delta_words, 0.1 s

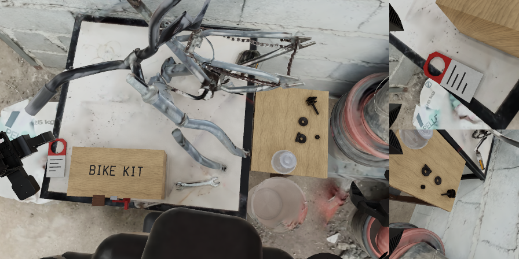R 466 880 69, -24 58 78, 95 -1 30, 94. L -469 956 168, 1 95 31, -90 15 -42, 94. Camera 1051, 0 98 22, 100 0 0

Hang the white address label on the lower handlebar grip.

L right 11 down 35 near 32 tipnear 9 cw 12 tipleft 3
